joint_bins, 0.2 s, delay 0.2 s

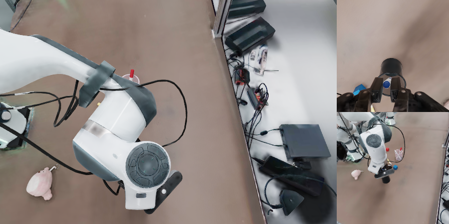R joints -10 30 -20 -91 15 104 13, 560 -247 179, -17 21 -96, -73 -68 -1, 12. Camera 648 -402 863, 3 45 -89, 100 -7 0

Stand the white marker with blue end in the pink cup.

146 106 127 102 121 143 150 1
